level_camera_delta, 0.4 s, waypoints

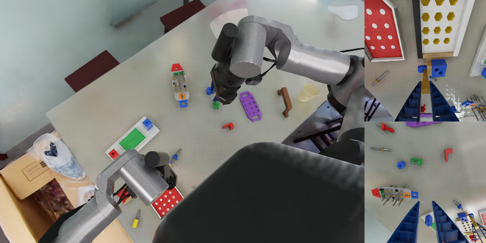R 102 695 359, -14 99 9, 20 11 -97, 22. L -47 804 144, 15 97 21, -64 -6 77, 14. Camera 886, 0 93 36, 100 0 0

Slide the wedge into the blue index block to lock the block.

R500500500500500500499 L500508500500500500486
